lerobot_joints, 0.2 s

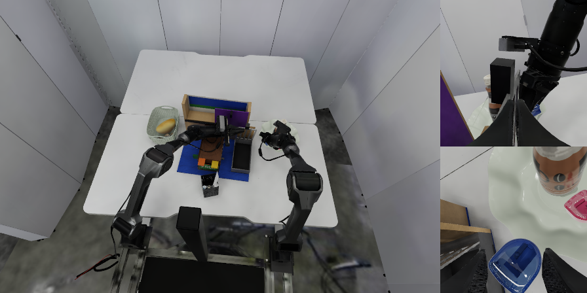R joints 3 112 -76 16 26 13, 483 -254 118, 54 15 -83, -28 -90 -34, 43. L joints -26 138 -106 72 -59 -41, 464 -107 211, 17 -98 -2, -95 -16 -26, 0. Camera -158 -44 1065, 52 3 -85, 9 -100 3
{"right_j1.pos": 2.8, "right_j2.pos": 111.7, "right_j3.pos": -75.8, "right_j4.pos": 15.6, "right_j5.pos": 26.5, "right_j6.pos": 13.4, "right_grip.pos": 44, "left_j1.pos": -26.5, "left_j2.pos": 138.0, "left_j3.pos": -106.1, "left_j4.pos": 72.2, "left_j5.pos": -58.9, "left_j6.pos": -41.2, "left_grip.pos": 0}

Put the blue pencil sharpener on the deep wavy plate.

{"right_j1.pos": 4.9, "right_j2.pos": 117.0, "right_j3.pos": -84.1, "right_j4.pos": -4.0, "right_j5.pos": 33.7, "right_j6.pos": 38.9, "right_grip.pos": 39, "left_j1.pos": -27.0, "left_j2.pos": 136.4, "left_j3.pos": -103.1, "left_j4.pos": 70.7, "left_j5.pos": -57.7, "left_j6.pos": -39.2, "left_grip.pos": 0}
